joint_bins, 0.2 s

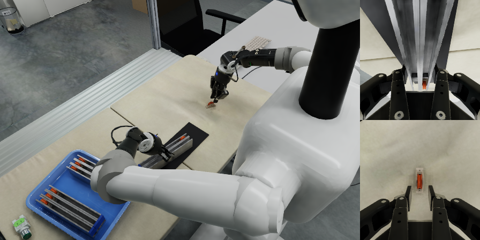R joints -43 -45 58 -64 41 -44 53, 422 -344 49, 11 19 -98, 86 -50 0, 29. L joints -68 20 -106 -67 143 38 18, 388 27 47, -9 -53 -85, 98 -18 0, 43. Camera -22 428 881, 43 -50 -75, -76 -65 0

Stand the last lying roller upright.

128 128 128 128 127 128 128 81 128 128 128 128 128 128 128 1
